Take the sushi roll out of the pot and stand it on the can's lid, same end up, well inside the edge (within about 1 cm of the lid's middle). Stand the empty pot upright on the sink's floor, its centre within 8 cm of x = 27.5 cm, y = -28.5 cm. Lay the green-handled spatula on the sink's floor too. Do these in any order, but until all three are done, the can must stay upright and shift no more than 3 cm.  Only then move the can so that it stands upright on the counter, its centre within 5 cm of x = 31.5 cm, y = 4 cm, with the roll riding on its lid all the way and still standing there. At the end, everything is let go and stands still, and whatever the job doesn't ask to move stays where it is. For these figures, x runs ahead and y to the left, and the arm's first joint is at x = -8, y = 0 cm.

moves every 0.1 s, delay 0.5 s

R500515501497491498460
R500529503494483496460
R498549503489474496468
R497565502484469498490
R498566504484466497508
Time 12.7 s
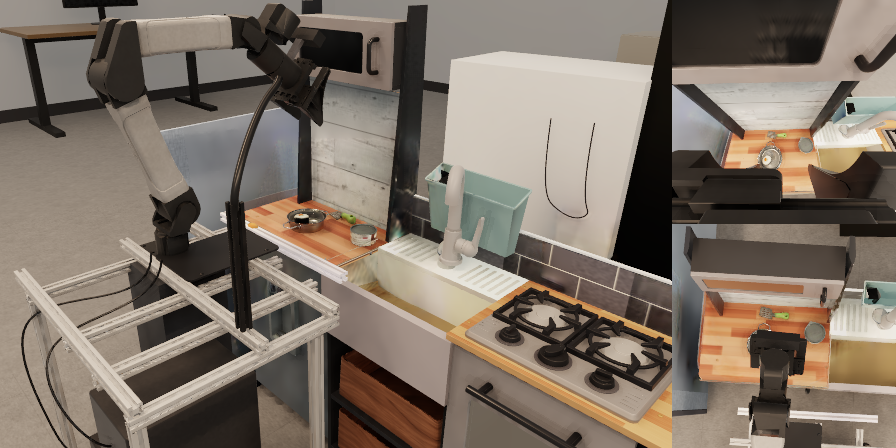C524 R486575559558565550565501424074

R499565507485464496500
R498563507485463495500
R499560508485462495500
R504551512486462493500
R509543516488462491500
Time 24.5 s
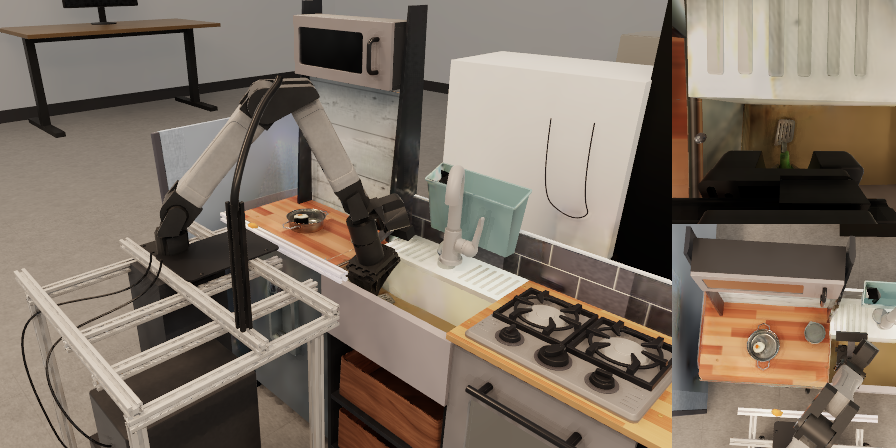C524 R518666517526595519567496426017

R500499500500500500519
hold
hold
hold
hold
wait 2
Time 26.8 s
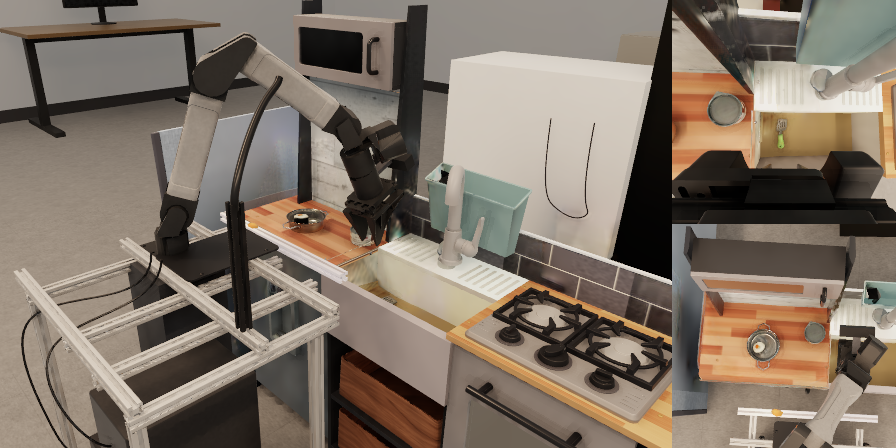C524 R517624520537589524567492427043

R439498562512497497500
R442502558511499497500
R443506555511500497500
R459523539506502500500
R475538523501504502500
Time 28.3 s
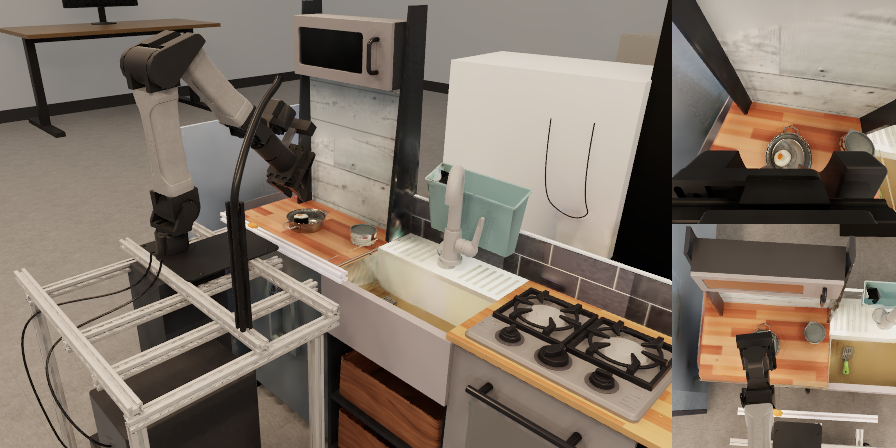C524 R477626573545570556578500438042

hold
hold
hold
R506510502
R512520504500501500500
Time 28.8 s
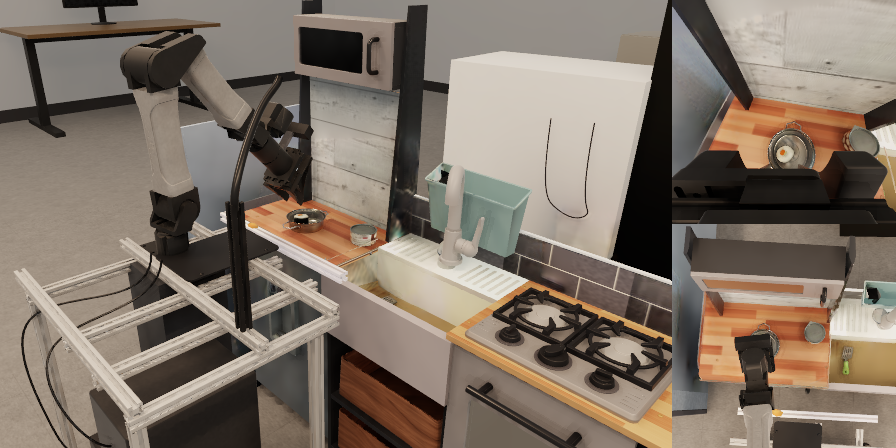C524 R475628572543571555579500439042

R511528504
R509528503
R508521501
R507516500
R506513501
R505514501499500501500
R503510500
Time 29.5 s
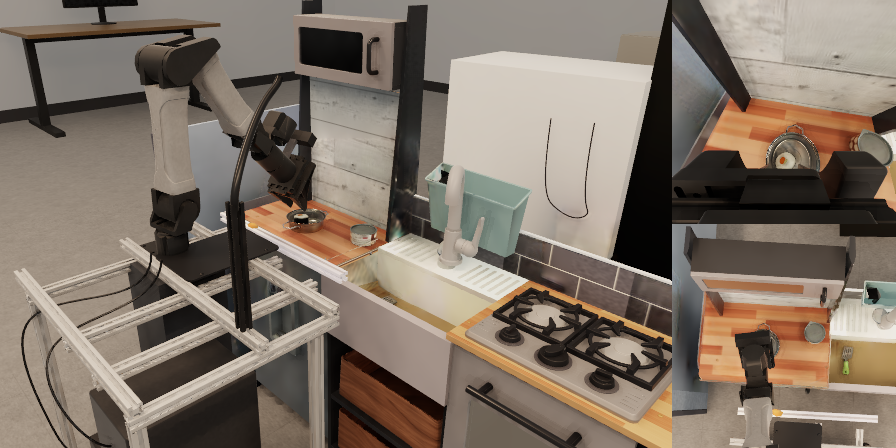C524 R478635575544571556579500439042

R503504500
R504500500
R504500500
R504500500
R504500500
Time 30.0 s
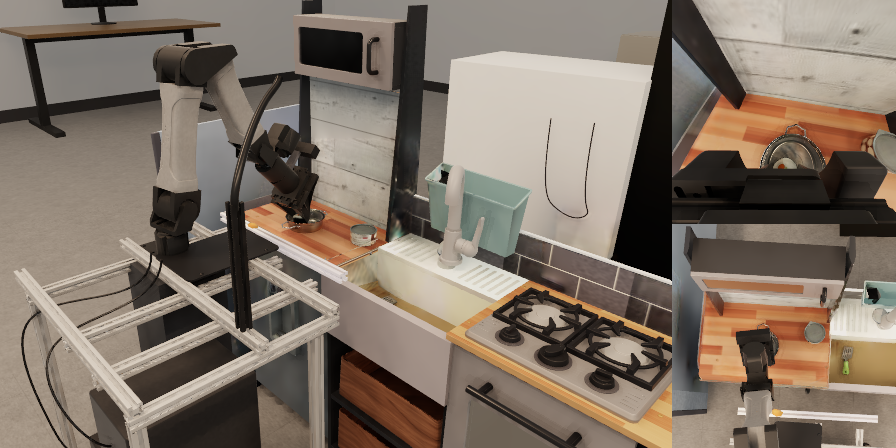C524 R479641576543571555579500438042

R504500500
R504500500
R503500500
R502500500
R502500500
R502499500
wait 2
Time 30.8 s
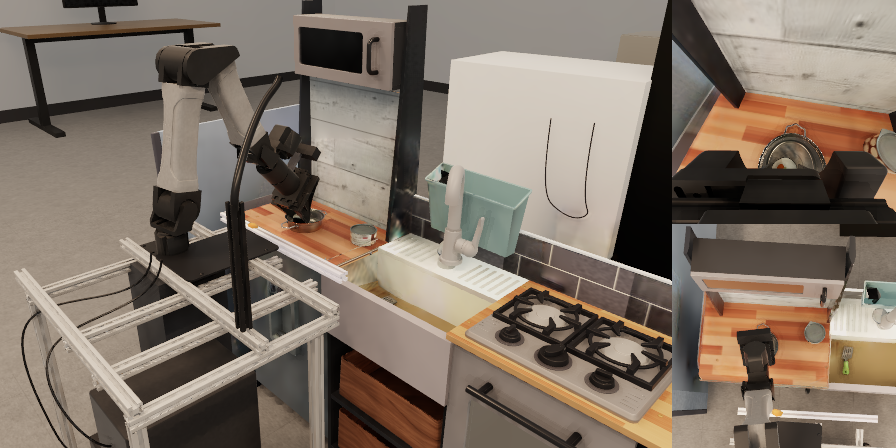C524 R479642576542572556579501439042

hold
R501499500500500499478
R501499500500500499478
R501500500500500499487
R501500500500500500490
R501500500500500500490
R501499500500500500490
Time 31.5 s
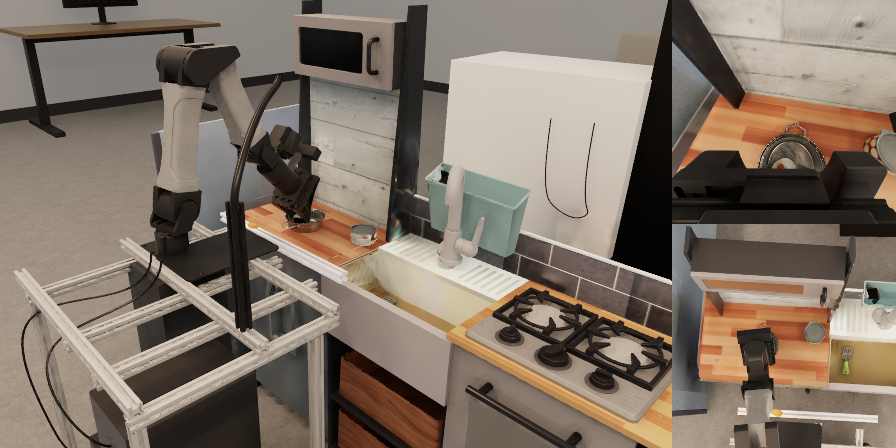C524 R479642576542571556579501439034

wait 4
R504477506503500498490
R508454512505500496490
R511438509507507495490
R517425510509513493490
R525435500509523494490
R531451491508530496490
R540474478505536498490
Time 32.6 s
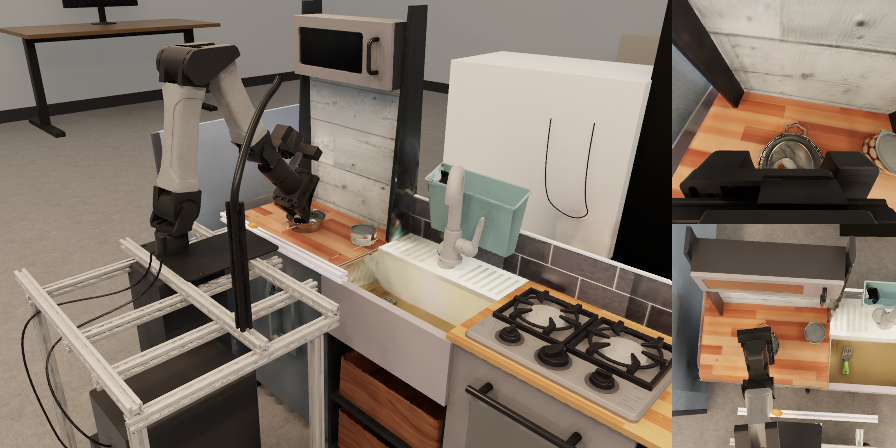C524 R479641575540575553579500439031

R548487470503539499490
R553490468504539499490
R552493467504538499490
R551493467504537499490
R551492469504536498490
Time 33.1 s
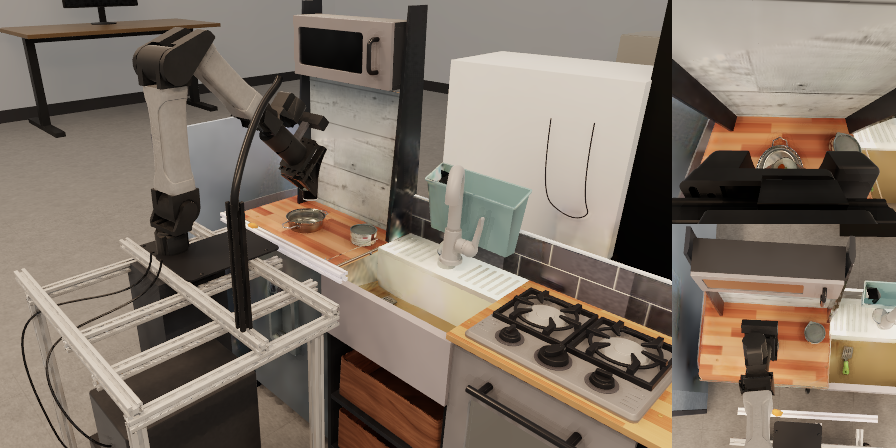C524 R488622573556571542561499421031

R536506475503530498490
R520519480502523499490
R506518490502514500490
R502508497503508499490
R501499501503504498490
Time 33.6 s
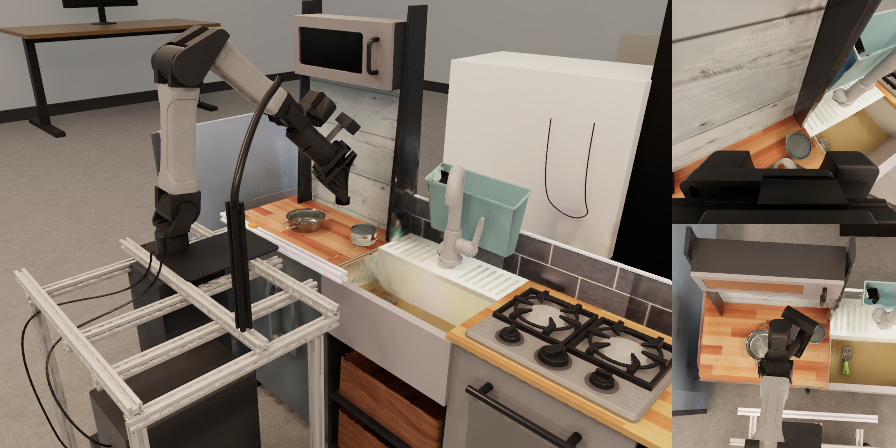C524 R509621558569572509516497401031

R500498502503503498490
R500498502503502499490
R499499502503501499490
R499499502
R498500501
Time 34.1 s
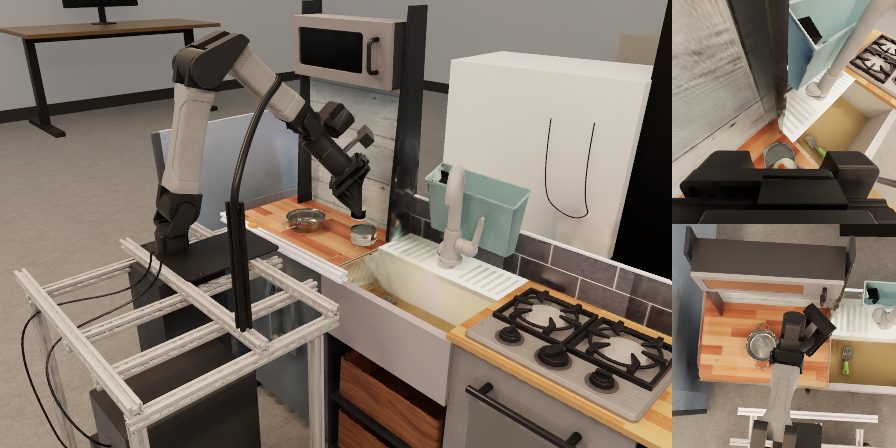C524 R514626552570572495497496400031

R497501500
R497501500
R497500500
R498499500
R499498501
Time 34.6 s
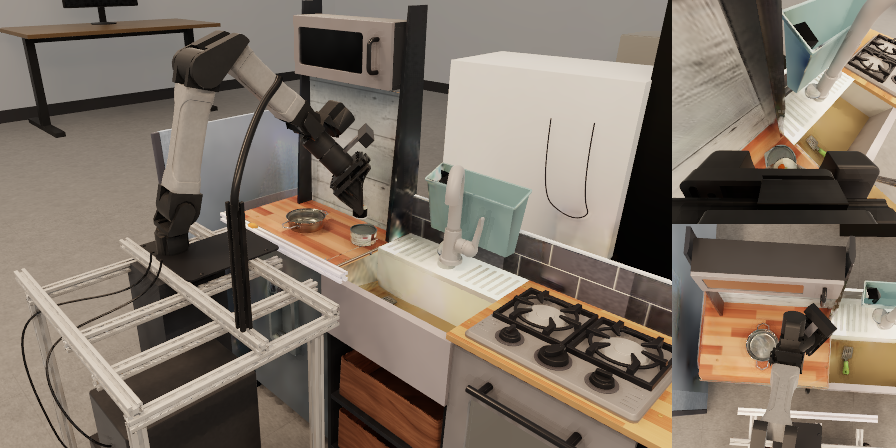C524 R515626553571571496495498400031

R500497502
R500496502
R501496502
R501496501
R501497501
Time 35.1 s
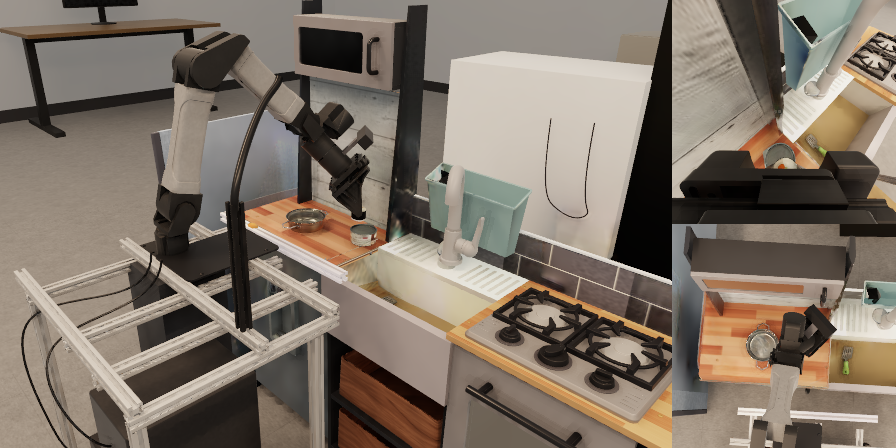C524 R514627552570571495495498400031

R500498501
hold
hold
hold
R504510502
R509520504
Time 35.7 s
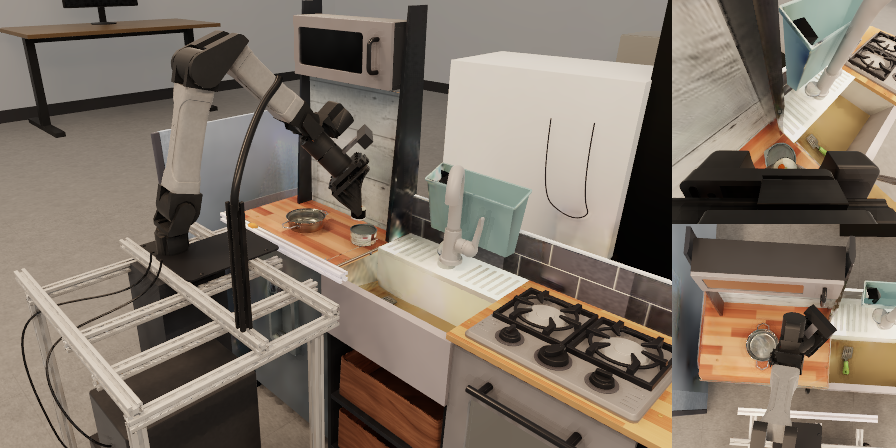C524 R514626553570571496496499400031

R507526503
R502533499496500505490
R501532497496500505490
R502528499497500503490
R502522498497500503490
R499520496497501504490
R498517495497501504490
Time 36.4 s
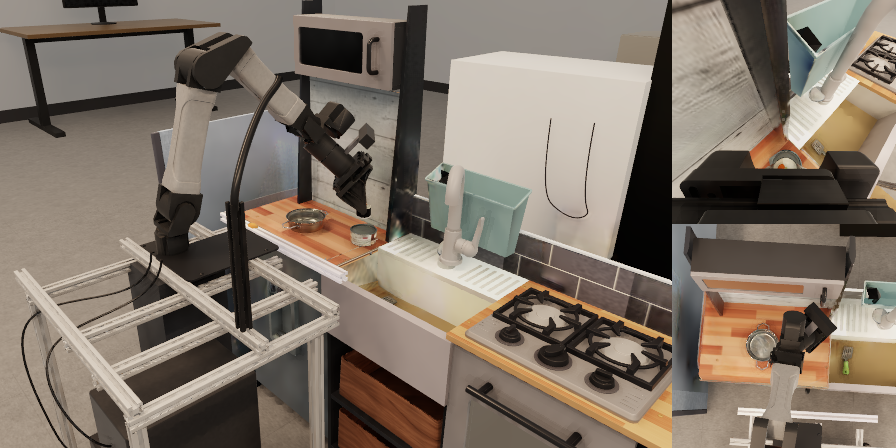C524 R517629555572569498496501400031

R499516495497500503490
R499516495497500503490
R498516495497500504490
R498514495497501503490
R499508497
